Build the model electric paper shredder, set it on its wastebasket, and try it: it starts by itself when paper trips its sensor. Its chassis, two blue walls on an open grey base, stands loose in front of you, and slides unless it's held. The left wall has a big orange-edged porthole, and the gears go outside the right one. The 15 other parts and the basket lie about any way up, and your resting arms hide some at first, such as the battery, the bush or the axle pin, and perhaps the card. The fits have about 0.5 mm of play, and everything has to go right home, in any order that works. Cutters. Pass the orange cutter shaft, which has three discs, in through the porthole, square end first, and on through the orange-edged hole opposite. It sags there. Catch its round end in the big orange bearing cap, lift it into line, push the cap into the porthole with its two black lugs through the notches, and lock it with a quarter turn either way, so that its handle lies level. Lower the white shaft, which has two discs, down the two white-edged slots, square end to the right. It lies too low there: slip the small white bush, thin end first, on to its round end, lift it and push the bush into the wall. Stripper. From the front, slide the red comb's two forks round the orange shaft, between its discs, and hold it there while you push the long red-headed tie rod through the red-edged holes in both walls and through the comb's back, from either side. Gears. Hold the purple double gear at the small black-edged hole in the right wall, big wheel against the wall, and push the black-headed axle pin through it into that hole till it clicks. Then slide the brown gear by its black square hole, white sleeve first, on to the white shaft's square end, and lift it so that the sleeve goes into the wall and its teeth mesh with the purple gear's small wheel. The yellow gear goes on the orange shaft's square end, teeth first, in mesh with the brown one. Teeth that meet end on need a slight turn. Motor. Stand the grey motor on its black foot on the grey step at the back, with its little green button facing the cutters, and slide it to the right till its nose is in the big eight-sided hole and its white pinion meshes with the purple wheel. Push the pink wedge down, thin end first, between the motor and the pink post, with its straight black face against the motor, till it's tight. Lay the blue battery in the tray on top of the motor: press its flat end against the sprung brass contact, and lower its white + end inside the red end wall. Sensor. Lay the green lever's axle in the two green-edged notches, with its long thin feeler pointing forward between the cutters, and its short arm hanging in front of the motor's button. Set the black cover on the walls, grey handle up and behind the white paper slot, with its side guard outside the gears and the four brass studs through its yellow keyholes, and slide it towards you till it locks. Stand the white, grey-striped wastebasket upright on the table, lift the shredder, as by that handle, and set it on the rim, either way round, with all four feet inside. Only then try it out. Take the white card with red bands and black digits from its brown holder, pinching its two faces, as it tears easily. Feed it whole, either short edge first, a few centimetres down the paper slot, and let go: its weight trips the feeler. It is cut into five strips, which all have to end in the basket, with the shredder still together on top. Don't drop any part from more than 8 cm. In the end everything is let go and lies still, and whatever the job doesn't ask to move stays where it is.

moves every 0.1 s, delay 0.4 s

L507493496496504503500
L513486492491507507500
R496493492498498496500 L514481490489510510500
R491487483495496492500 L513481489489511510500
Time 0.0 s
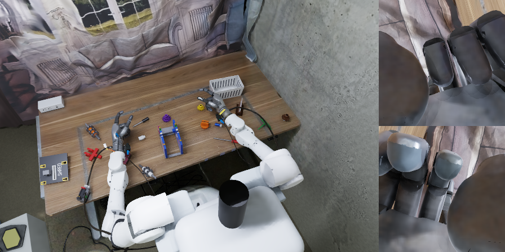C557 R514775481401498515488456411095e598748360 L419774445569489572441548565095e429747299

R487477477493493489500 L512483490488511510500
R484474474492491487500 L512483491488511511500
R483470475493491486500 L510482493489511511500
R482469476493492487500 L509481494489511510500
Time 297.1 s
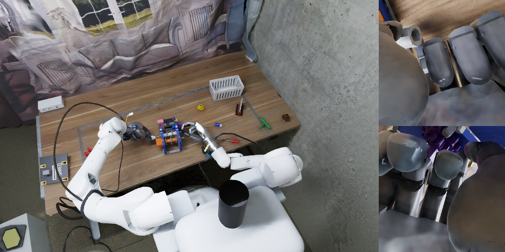C557 R488786433401511504496499400000e599746364 L446794424558573465466561571019e407716322

R501501501
hold
hold
hold
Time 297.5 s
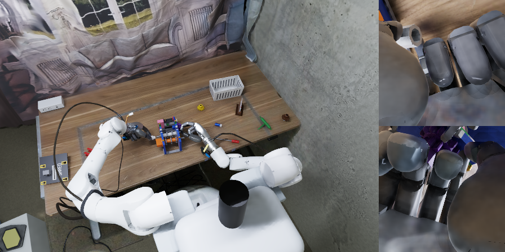C557 R488786433401511505495499400000e598747363 L446794424558573465466561571019e407716322

R498500500500500499500
R495500500 L500500500501501500490
R495499499
R494499499
R494499498 L498500500
R496499499e498503495
R498500499e499503495
hold
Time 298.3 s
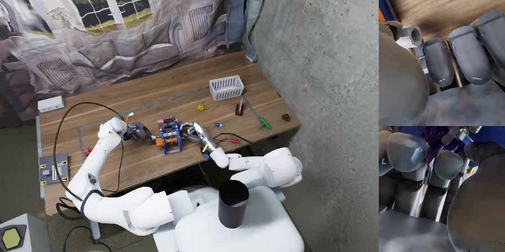C557 R487787433401512505495499400000e598747362 L446794424558573465467561572019e407717321

hold
hold
hold
hold
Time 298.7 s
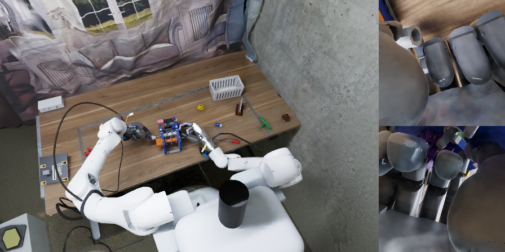C557 R485786433401512505495499400000e597748361 L446794424558573465467561572019e407716321

L499500501
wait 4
L502499501
L504499501500501499490
L506499501
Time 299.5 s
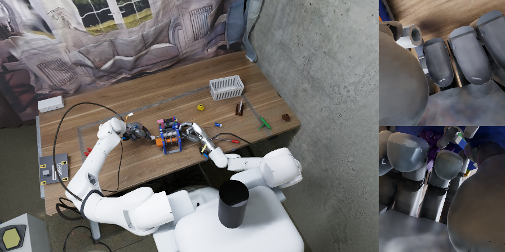C557 R485786433401512505495499400000e597748361 L445794424558573465467561572019e407717321

L506500501
L506498501
L507497502
L508498502
L509499501
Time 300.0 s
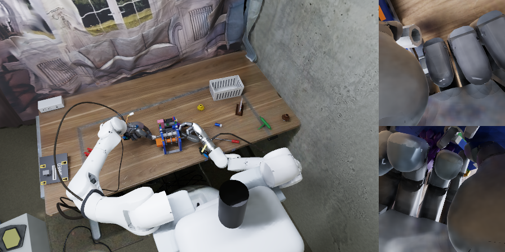C557 R485786433401512505495499400000e597748361 L447794424558573465467561572019e408717322

L510500500
L509500501
L508501501
L508501501
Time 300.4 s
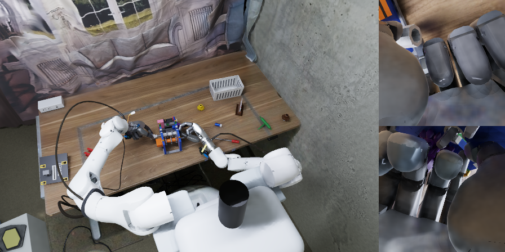C557 R485786433401512505495499400000e597748361 L449793425558573465467561572019e408717323

L509500501
L509500501
L509500502
L508500502
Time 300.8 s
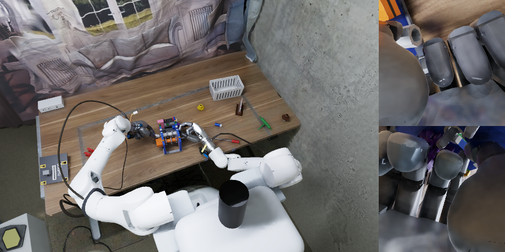C557 R485786433401512505495499400000e597748361 L452793426558573465467561572019e409717324

L509500501
L510500501
L508500501
L504500500
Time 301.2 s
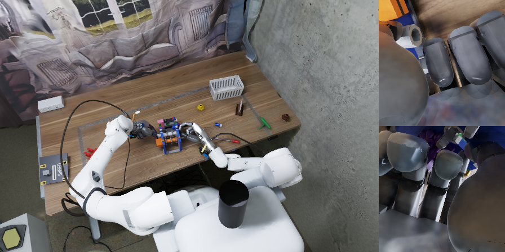C557 R485786433401512505495499400000e597748361 L454793426558573465467561572019e409718324

L502500499
L502500499
L502500499
L502500499
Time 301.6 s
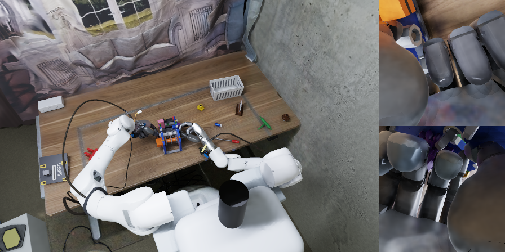C557 R485786433401512505495499400000e597748361 L456793427558573465467561572019e410718325

L502500499
L502500500
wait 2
L501500500500500500519
L501500500500500500519
L501500500500500500514
L499501499
L498502499
L498501499
L494499500
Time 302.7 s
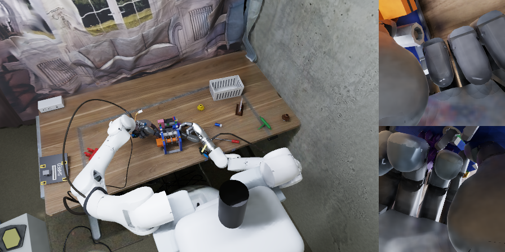C557 R485786433401512505495499400000e597748361 L457792427558573465468561573032e410718325

L490497501
L490497501
L489496503
L490494504
L489493505
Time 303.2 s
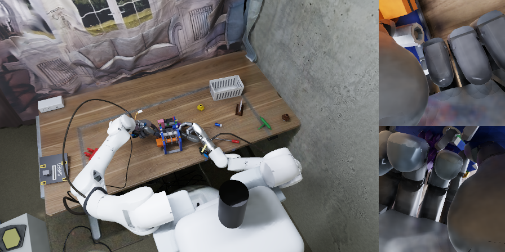C557 R485786433401512505495499400000e597748361 L456792426558573464468561572032e410718325

L489493505
L489494504
L489494504
L491495504
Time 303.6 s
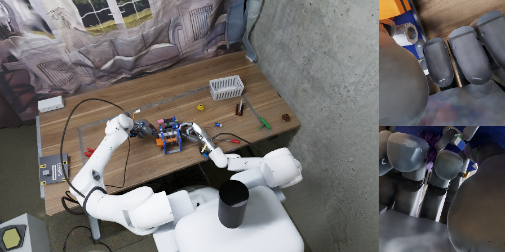C557 R485786433401512505495499400000e597748361 L454791427558573464468562572032e409717325

L494496504
L496496503
L496497502
L496497502
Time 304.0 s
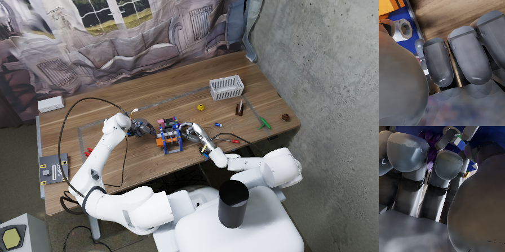C557 R485786433401512505495499400000e597748361 L451790427558573464468561572032e409716325

L497498502
L499499501
hold
hold
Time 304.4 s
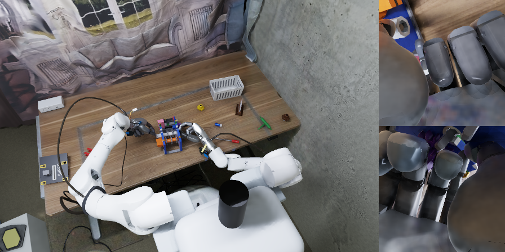C557 R485786433401512505495499400000e597748361 L450790428558573464468561572032e409716325

hold
R512499504500500498500
R524499507500501497500
R528495514499502490500
R522490516498502483500
R515483517499501481500
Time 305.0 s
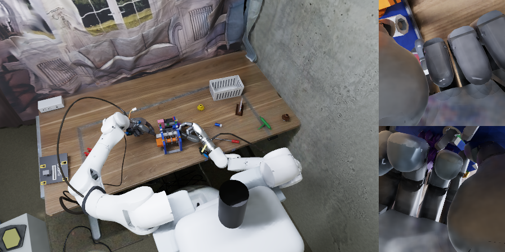C557 R486786432401512504496499400000e600746362 L450789428558573464467561572032e409716325

R510482516499501482500
R508485517499502482500
R508487518499502481500
R507488519499501481500
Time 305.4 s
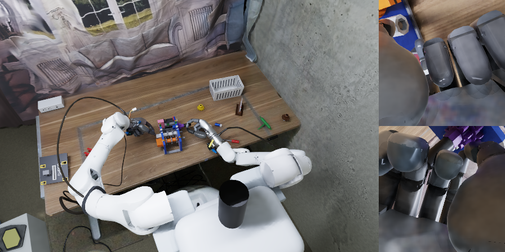C557 R497786439406534507491498400000e612738364 L450789428558573465467561572032e409716325

R507489521499501481500
R506491522499502481500
R505493523499502481500e493492516
R505495523499502481500
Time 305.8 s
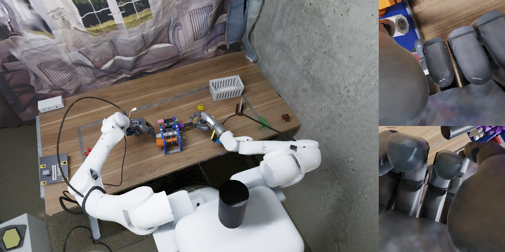C557 R501784446419559508488497401000e620727369 L450789428558573465467561572032e409716325

R505496524500502482500
R505498525500502482500
R505503524499502481500
R506505526498502480500
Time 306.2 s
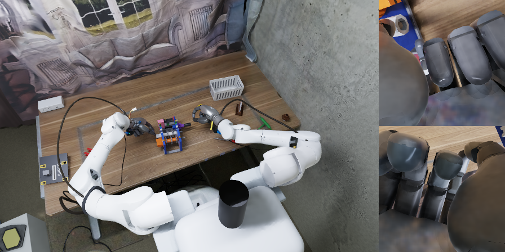C557 R505785454440579508484498401000e618723376 L450789428558573465467561572032e409716325

R507507527498502480500
R507508529499502481500
R508510526499502483500
R507508519500501487500
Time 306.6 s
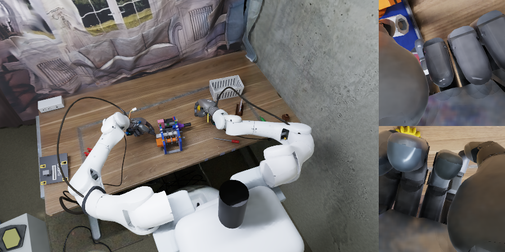C557 R508787463464593507481500402000e609721385 L450789428558573465467561572032e409716325

R507506516500501490500
R506506514500501492500
R506505513500501494500
R505504511500500495500
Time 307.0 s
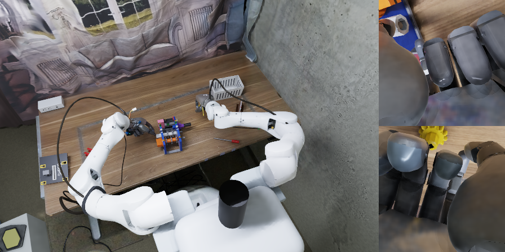C557 R511791473486599506479503402000e597717395 L450789428558573465467561572032e409716325

R504503509499500496500
R502502507500500496500
R502502507500500496500
R503503507500500496500
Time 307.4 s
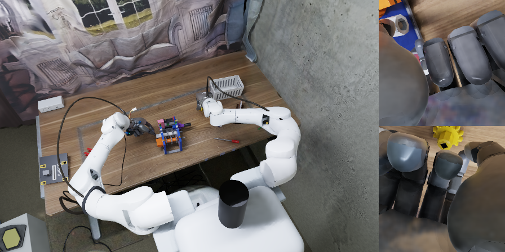C557 R513793477495600506479505402000e592714398 L450789428558573465467561572032e409716325

R503502507500500497500
R501501504
hold
hold
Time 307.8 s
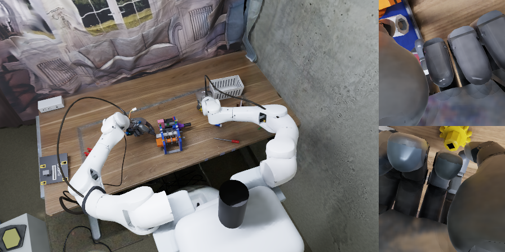C557 R514794480500600505479505402000e589713400 L450789428558573465467561572032e409716325

hold
hold
hold
hold
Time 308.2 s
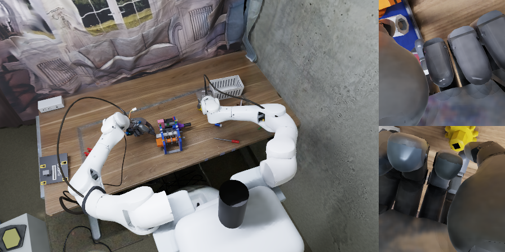C557 R514795481501600505479505402000e590712400 L450789428558573465467561572032e409716325

R504500502499496504536
R507500503498492507536
R512500505499493507523
R509500504499493507500
R507500503498492507500
R510500504499493507500
R509500505500495505500
R505501502499498502500
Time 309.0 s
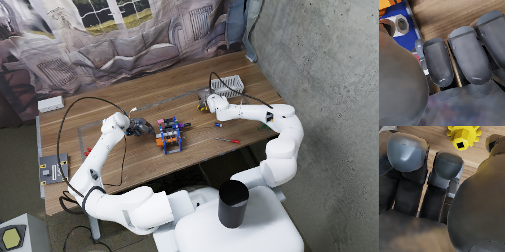C557 R516795482491600503490502401034e598711397 L450789428558573465467561572032e409716325

R502500501
hold
hold
hold
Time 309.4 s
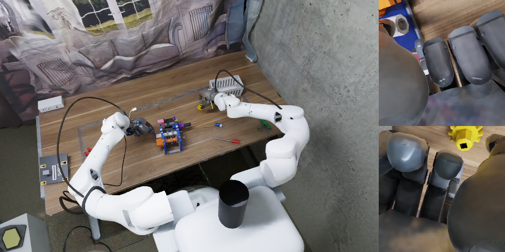C557 R519795483485599500498500400034e604710395 L450789428558573465467561572032e409716325

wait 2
R499507507
R499512513501500501500
R499511511
R501512507
R498512505
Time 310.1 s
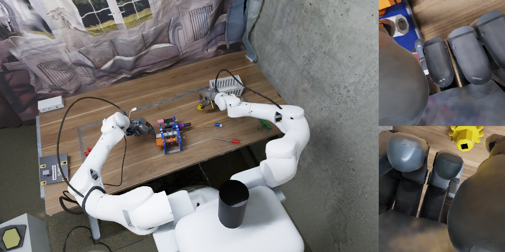C557 R519795484484599500497499400034e603710395 L450789428558573465467561572032e409716325

R498512504
R499510503
R500509502
R499509500
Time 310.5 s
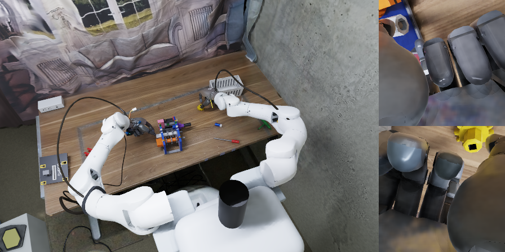C557 R518800488483599501497500400034e600712396 L450789428558573465467561572032e409716325

R499510499
R498510498
R499507499
R499503499
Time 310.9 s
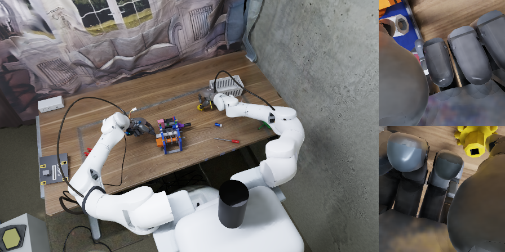C557 R518803489483599501497500400034e598714396 L450789428558573465467561572032e409716325

hold
hold
hold
R500501499500500500465
